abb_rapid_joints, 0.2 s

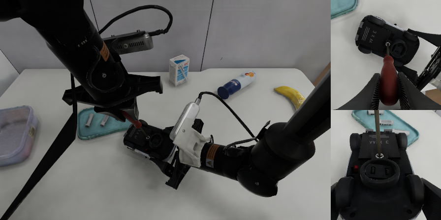R joints 46 113 -21 -6 -60 -18, 235 -17 69, 50 72 -48, 86 -45 23, 80. L joints -47 89 -69 -1 59 -45, 229 50 200, 13 -22 -97, -5 -98 22, 19. Camera 3 -15 465, 66 -2 -75, -2 -100 1
T_ROB_R: MoveAbsJ [45.9,113.4,-20.6,-6.3,-60.1,-18.5], vmax, fine, tool0;
T_ROB_R: g_MoveTo 79.7;
T_ROB_L: MoveAbsJ [-47.3,89.0,-69.2,-0.8,59.0,-44.7], vmax, fine, tool0;
T_ROB_L: g_MoveTo 19.1;

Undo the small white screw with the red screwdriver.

T_ROB_R: MoveAbsJ [46.3,113.4,-20.6,-5.6,-60.0,-19.0], vmax, fine, tool0;
T_ROB_R: g_MoveTo 38.5;
T_ROB_L: MoveAbsJ [-47.3,89.3,-69.3,-1.1,58.9,-76.9], vmax, fine, tool0;
T_ROB_L: g_MoveTo 6.1;
